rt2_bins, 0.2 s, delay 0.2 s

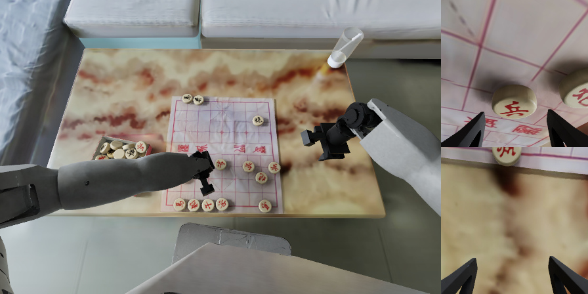R 468 -225 139, -8 13 -99, 97 23 -4, 67. L 381 189 38, 26 19 -94, -55 84 2, 58. Base. Head 8 68. Camera 154 66 822, 37 5 -93, 15 -99 0

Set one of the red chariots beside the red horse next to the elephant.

0 128 128 128 128 128 128 62 128 152 141 127 130 141 87 128 128 128 128 128
